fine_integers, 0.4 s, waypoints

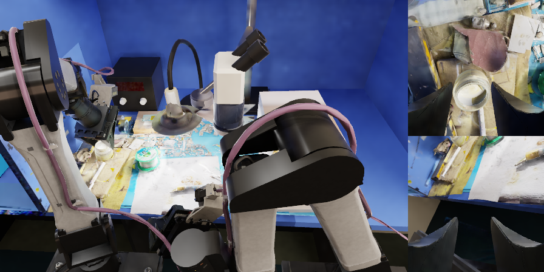R 92 132 44, 83 54 -11, 37 -68 -63, 40. L 334 340 48, 49 -8 -87, -15 -99 1, 47. Camera -246 -7 557, 77 9 -63, 8 -100 -4
9203,13163,4435,-18822,1039,-13666,4041,33363,33977,4803,29873,-2175,7932,4685

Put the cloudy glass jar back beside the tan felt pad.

9212,13149,4436,-18820,1060,-13688,4020,33193,34021,4763,29846,-2154,7830,6034
